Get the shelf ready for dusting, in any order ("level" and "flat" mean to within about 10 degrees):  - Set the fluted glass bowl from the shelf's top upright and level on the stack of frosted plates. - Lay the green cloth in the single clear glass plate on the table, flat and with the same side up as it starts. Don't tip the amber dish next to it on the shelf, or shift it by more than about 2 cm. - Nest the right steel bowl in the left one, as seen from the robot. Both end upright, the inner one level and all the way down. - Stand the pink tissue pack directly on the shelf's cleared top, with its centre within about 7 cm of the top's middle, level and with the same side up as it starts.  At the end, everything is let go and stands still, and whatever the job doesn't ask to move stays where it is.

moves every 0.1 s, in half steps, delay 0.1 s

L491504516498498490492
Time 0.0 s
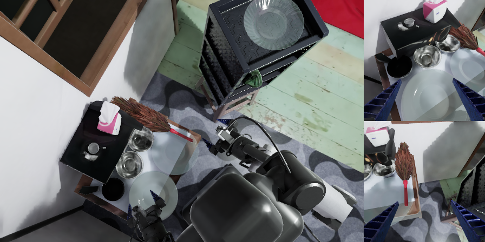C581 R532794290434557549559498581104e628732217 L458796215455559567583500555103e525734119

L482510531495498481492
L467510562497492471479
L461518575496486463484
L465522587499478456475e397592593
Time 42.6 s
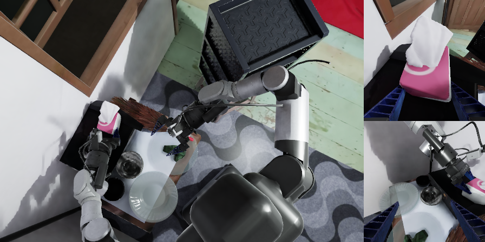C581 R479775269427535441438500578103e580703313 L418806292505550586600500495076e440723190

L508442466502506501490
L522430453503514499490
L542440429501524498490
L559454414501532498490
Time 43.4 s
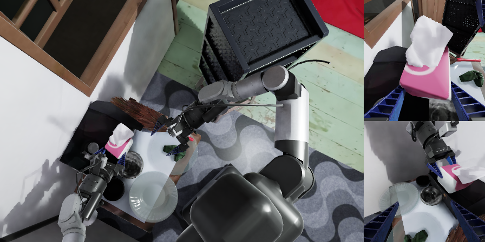C581 R479775269427535441438500578103e580703313 L436788265534550580592500461076e430703168

L593476442500540500490
L580480456501534498490
L558486473501524498490e502498486
L541490481500514500490e502502486
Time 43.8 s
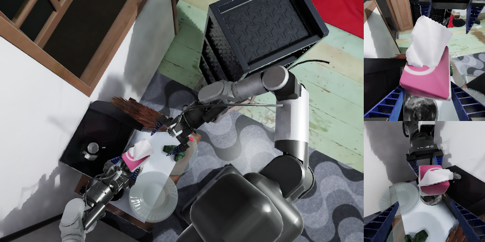C581 R478775269427535441438500578103e580703313 L453784254554550567578500437076e429698164

L518492493
L507496499
hold
hold
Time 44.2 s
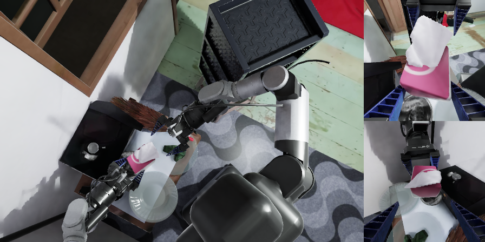C581 R478775269427535441438500578103e580703313 L457784252557550565575500434076e429698163

R487506490
R474514480
R463520469
R460524467
R460522466
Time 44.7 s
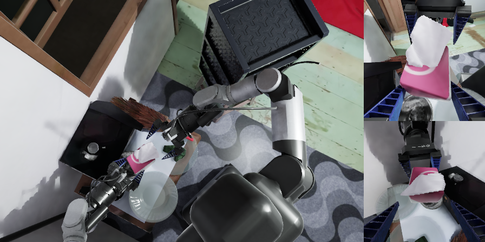C581 R474777265427535441437500578103e576706312 L457784252557550565575500434076e429698163

R461522470
R469520476
R474516480
R487510490500500500460
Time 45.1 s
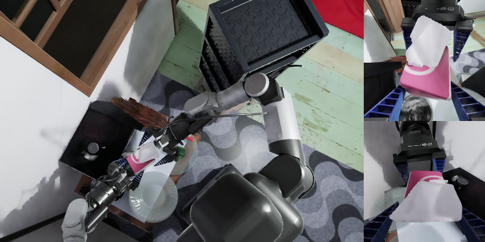C581 R465782258427535441437500578103e568712310 L457783252557550565575500434076e429698163

R497504497500500500460
R501502503500500500460
R503502499500500500460
R504502500500500500460
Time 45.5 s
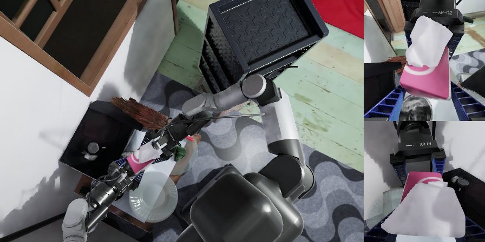C581 R464782257427534441437500578075e567713310 L457783252557550565575500434076e429698163

R505504498498500499460
R503504497498500499460
R503502499
R503502499
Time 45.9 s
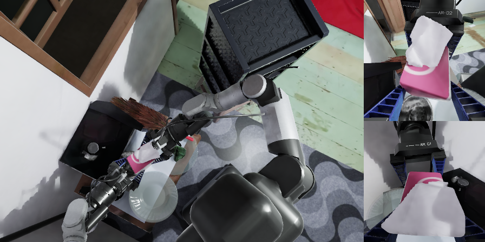C581 R464782257427534441437500578074e567713309 L457783252557550565575500434076e429698163

R503502499
R503504499
R503504499
R503502499
R503502499
R503502499
R503502499
R503504499
R503502499 L500500500500500500528
R503502499 L500500500500500500528
R503502499 L500500500500502500524
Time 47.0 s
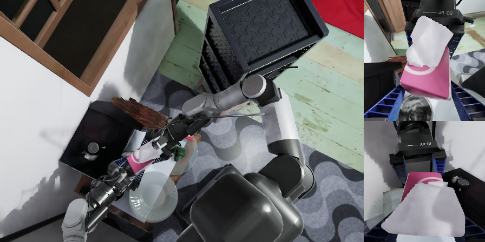C581 R464782257427534441437500578074e567713309 L457783252557550565575500434088e429698163

L503500497500502500506
R517492512 L495494487
R531484524 L487486475
R553468545502504501490 L472474459
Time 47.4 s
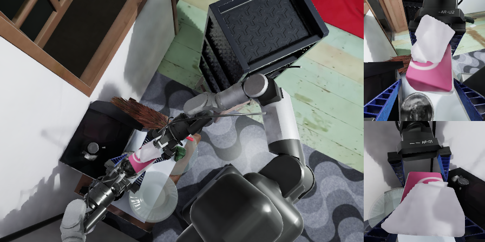C581 R466781259427534441438501578074e570711310 L455782251557550566576501434102e430697161

R567454553502508501490 L465466450e506482457
R578436566500516500490 L459466448e507482457
R583422566500520500490 L462466453
R583418571500524500490 L472476464
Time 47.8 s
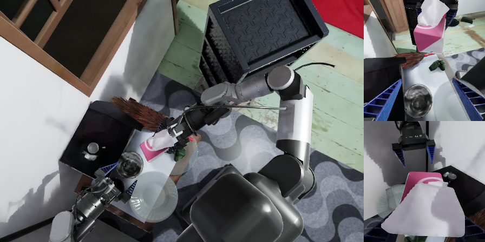C581 R480771271422535448445500583074e587701312 L447775242557550566575500434102e431692154

R581416570499526502490 L482484475
R578416573499530502490 L496494485
R578414573500532500490 L501500492
R576412572500534500490 L504502495
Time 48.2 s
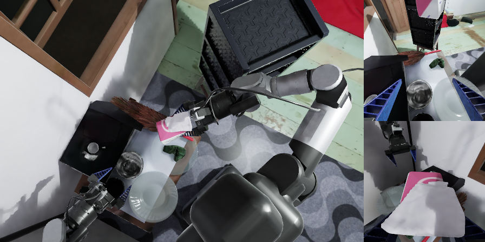C581 R497754288413535466463500593074e609684305 L443772238557550566576501435102e431690151

R573412573502534501490 L504502495
R570412574502536501490 L506504496
R570412576500540500490 L506504496
R569412578500542500490 L506504496
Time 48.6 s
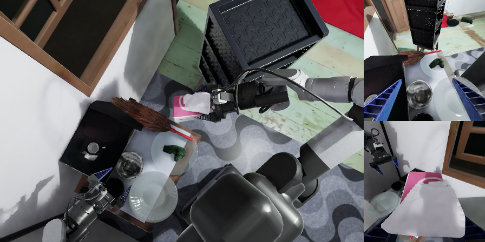C581 R512736304407535490490500599074e623665289 L443772238557550566576501434102e431690151

R568412579502544501490 L504504495
R572420586502542501490 L506504496
R576428587502540501490 L506504496
R582442597503538499490 L506502496
